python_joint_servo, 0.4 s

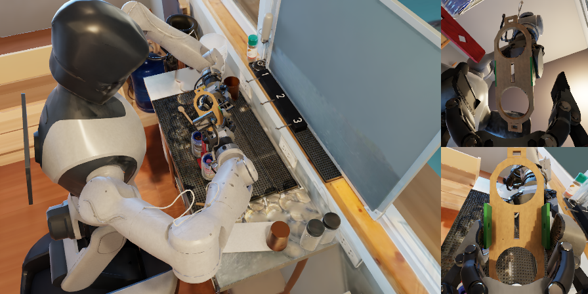R joints 45 -37 -50 -116 -26 -21 -36, 360 -11 246, 5 100 -3, 93 -3 36, 82. L joints -27 -48 45 -85 -125 21 -70, 402 52 206, -21 -97 -7, 79 -22 57, 96. Camera 106 -749 1082, 22 58 -78, 93 -36 0
right.servo_j([0.787, -0.652, -0.880, -2.024, -0.455, -0.368, -0.635])
right.gripper.move(0.082)
left.servo_j([-0.477, -0.842, 0.778, -1.491, -2.180, 0.364, -1.215])
left.gripper.move(0.096)

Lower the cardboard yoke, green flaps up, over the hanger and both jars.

right.servo_j([0.989, -0.593, -0.907, -2.093, -0.240, -0.559, -0.246])
right.gripper.move(0.042)
left.servo_j([-0.545, -0.778, 0.745, -1.525, -1.912, 0.300, -1.208])
left.gripper.move(0.098)
